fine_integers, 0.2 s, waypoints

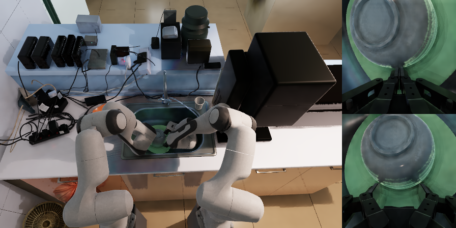R 495 -22 40, 7 46 -89, 90 -42 -15, 69. L 544 117 52, 27 -18 -95, -86 40 -32, 1. Camera -136 -10 1400, 53 -3 -85, -5 -100 1
49518,-2157,4026,-23405,-14299,-4277,6929,54431,11698,5222,-15877,25198,-4538,133

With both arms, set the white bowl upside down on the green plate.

49553,-2195,4019,-23400,-14352,-4230,6914,53864,10194,4862,-15897,25423,-4724,0
